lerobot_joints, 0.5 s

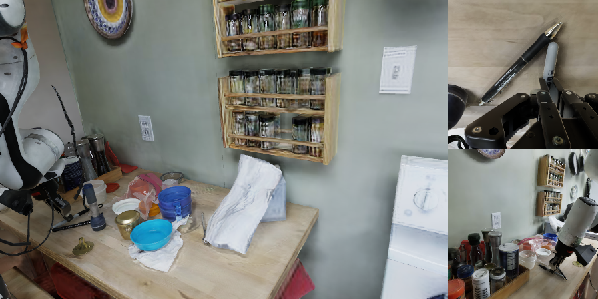R joints -4 14 40 -150 -84 161 114, 324 288 21, 31 1 -95, 0 100 1, 11. Camera -57 -631 517, 77 54 -34, 55 -83 -8
{"j1.pos": -4.0, "j2.pos": 14.5, "j3.pos": 40.5, "j4.pos": -149.9, "j5.pos": -83.6, "j6.pos": 160.7, "j7.pos": 114.3, "grip.pos": 12}

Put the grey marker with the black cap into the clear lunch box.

{"j1.pos": 0.4, "j2.pos": -6.6, "j3.pos": 44.8, "j4.pos": -154.9, "j5.pos": -19.2, "j6.pos": 155.4, "j7.pos": 61.0, "grip.pos": 0}
